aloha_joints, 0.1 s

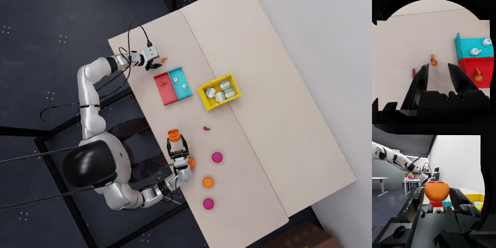R joints -18 -22 7 5 41 -7 70, 257 -25 153, 16 95 25, 99 -17 2, 49. L joints -71 88 -102 20 -102 9 -14, 328 342 45, 69 -5 -72, -8 -100 -1, 40. Camera 290 -60 1077, 3 8 -100, 92 -40 0
[-1.235, 1.533, -1.788, 0.355, -1.779, 0.151, -0.236, 0.49, -0.323, -0.378, 0.127, 0.094, 0.708, -0.123, 1.223, 0.60]

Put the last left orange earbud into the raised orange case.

[-1.207, 1.520, -1.789, 0.368, -1.814, 0.127, -0.220, 0.49, -0.323, -0.378, 0.127, 0.094, 0.708, -0.123, 1.223, 0.07]
